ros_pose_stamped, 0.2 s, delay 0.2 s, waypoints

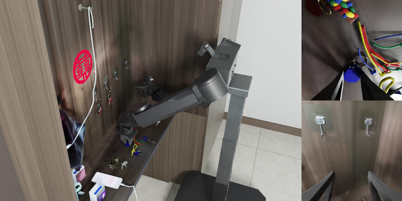R 517 -135 268, 94 -34 1, -34 -94 -1, 56. L 483 132 12, 1 0 -100, -100 -1 -1, 29. Camera -212 1463 1355, 31 -76 -56, -93 -38 0
right_pose: {position: {x: 0.5168, y: -0.1353, z: 0.2680}, orientation: {x: 0.693, y: -0.124, z: 0.700, w: 0.120}}
right_gripper: {position: 0.0561}
left_pose: {position: {x: 0.4834, y: 0.1315, z: 0.0123}, orientation: {x: -0.710, y: 0.704, z: -0.005, w: 0.003}}
left_gripper: {position: 0.0287}

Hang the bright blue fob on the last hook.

right_pose: {position: {x: 0.5028, y: -0.1140, z: 0.2780}, orientation: {x: 0.629, y: -0.080, z: 0.764, w: 0.123}}
right_gripper: {position: 0.0576}
left_pose: {position: {x: 0.4981, y: 0.1484, z: 0.0223}, orientation: {x: -0.709, y: 0.705, z: -0.002, w: 0.000}}
left_gripper: {position: 0.0000}
